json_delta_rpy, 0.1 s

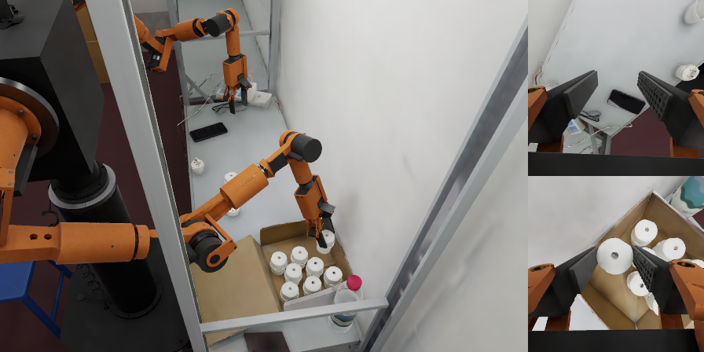R 626 -173 119, 32 -26 -91, -64 -77 0, 46. L 459 396 172, 3 -4 -100, -77 -64 0, 54. Camera 331 -744 1008, 13 68 -72, 98 -18 1

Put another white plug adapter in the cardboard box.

{"right": {"position": {"x": -0.5, "y": -0.7, "z": -12.6}, "grip": 0.42}, "left": {"grip": 0.76}}
